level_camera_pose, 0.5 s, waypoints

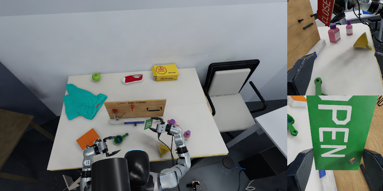R 44 986 426, -90 21 38, 20 -58 79, 63. L -172 1003 295, 94 3 33, 33 12 -94, 80. Camera 1177, -1 84 55, 100 1 0
R511747356410521538520442579063 L457751324594503533533512406080

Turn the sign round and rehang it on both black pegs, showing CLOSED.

R498745343400496499501469595052 L469740328598487513516518403080
